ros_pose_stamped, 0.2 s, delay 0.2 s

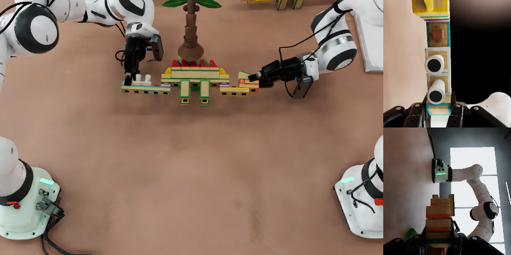R 339 -186 111, -31 95 1, -1 -1 100, 32. L 325 222 114, -100 9 -3, -3 1 100, 32. Camera -236 -6 1048, 40 2 -92, 0 -100 -2
right_pose: {position: {x: 0.3386, y: -0.1861, z: 0.1109}, orientation: {x: 0.113, y: -0.694, z: -0.703, w: 0.107}}
right_gripper: {position: 0.0319}
left_pose: {position: {x: 0.3251, y: 0.2218, z: 0.1136}, orientation: {x: 0.482, y: -0.533, z: -0.513, w: 0.470}}
left_gripper: {position: 0.0316}

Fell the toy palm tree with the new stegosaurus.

right_pose: {position: {x: 0.3415, y: -0.1775, z: 0.1111}, orientation: {x: 0.104, y: -0.697, z: -0.702, w: 0.104}}
right_gripper: {position: 0.0000}
left_pose: {position: {x: 0.3288, y: 0.2327, z: 0.1120}, orientation: {x: 0.482, y: -0.516, z: -0.509, w: 0.492}}
left_gripper: {position: 0.0000}
